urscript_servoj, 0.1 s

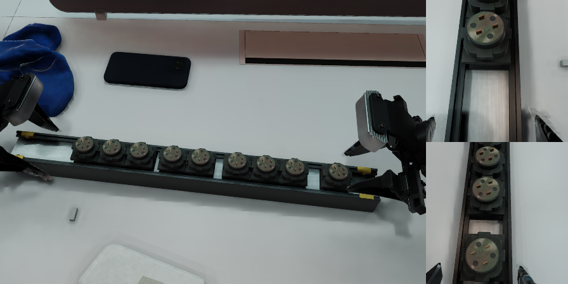R joints -4 117 93 -61 -45 -88, 413 -204 70, 7 70 -71, 100 -10 0, 59. L joints 9 146 135 -91 43 111, 462 259 40, -8 -70 -71, -100 9 2, 77. Camera 80 -13 593, 58 1 -81, 2 -100 0
servoj([-0.0751, 2.0467, 1.6221, -1.0661, -0.7869, -1.5415]) # right
rq_move(83) # right
servoj([0.1591, 2.5488, 2.3574, -1.5921, 0.7441, 1.9385]) # left
rq_move(30) # left

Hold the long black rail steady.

servoj([-0.0386, 2.0543, 1.5954, -0.9964, -0.7786, -1.4768]) # right
rq_move(85) # right
servoj([0.1588, 2.5579, 2.3544, -1.5802, 0.7451, 1.9406]) # left
rq_move(152) # left
